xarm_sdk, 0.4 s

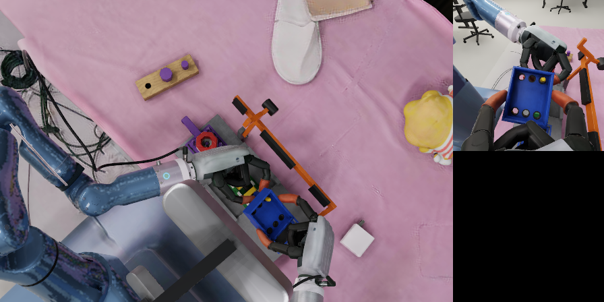R 322 -23 208, -24 82 -51, 97 25 -6, 63, tips 29 91 127, 23 145 141, 4 69 73, -14 77 67, -33 79 67. L 332 23 186, 4 -97 -25, 99 7 -11, 13, tips -18 98 110, -2 111 145, 7 71 81, 25 77 72, 45 80 77. Camera 223 -9 1374, 10 11 -99, 74 -67 0
right.set_servo_cartesian([321.8, -22.5, 208.0, -173.4, -59.0, 98.6])
right.set_gripper_position(514)
right.move_thumb(29.1, 91.2, 127.4)
right.move_index(22.6, 144.6, 140.7)
right.move_middle(3.6, 69.1, 73.4)
right.move_ring(-13.6, 77.3, 67.5)
right.move_little(-32.5, 79.4, 67.3)
left.set_servo_cartesian([332.1, 22.5, 186.2, -156.5, 74.0, 116.5])
left.set_gripper_position(108)
left.move_thumb(-18.3, 97.9, 109.7)
left.move_index(-2.2, 111.1, 145.4)
left.move_middle(7.0, 71.3, 80.6)
left.move_ring(24.7, 76.8, 71.6)
left.move_little(45.1, 79.6, 77.1)

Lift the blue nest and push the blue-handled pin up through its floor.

right.set_servo_cartesian([320.8, -22.0, 206.9, -172.8, -58.9, 98.3])
right.set_gripper_position(136)
right.move_thumb(29.1, 91.0, 127.6)
right.move_index(22.6, 144.5, 140.7)
left.set_servo_cartesian([332.9, 22.1, 187.6, -157.3, 74.3, 115.7])
left.set_gripper_position(258)
left.move_thumb(-17.8, 95.4, 115.0)
left.move_index(-2.3, 115.9, 147.4)
